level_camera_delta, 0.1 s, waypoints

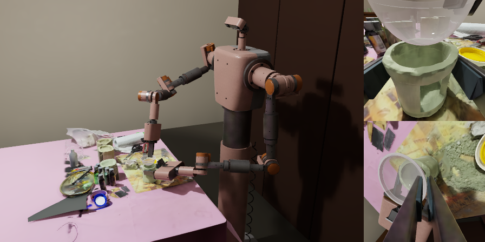R -156 772 1620, -9 94 -33, 25 34 91, 5. L -155 832 1579, -84 21 50, 51 -1 86, 69. Camera 892, 0 34 94, 100 0 0

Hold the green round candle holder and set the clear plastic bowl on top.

R503507500500498499496 L500500500499500500495
